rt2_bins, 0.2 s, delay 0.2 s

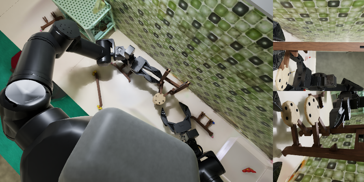R 322 -64 64, 47 82 -34, 87 -50 0, 92. L 367 59 128, 13 -99 -1, -99 -13 0, 16. Camera 160 37 851, 11 10 -99, 67 -74 0

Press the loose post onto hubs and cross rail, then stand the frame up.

0 128 128 128 128 128 128 0 128 128 125 128 128 129 255
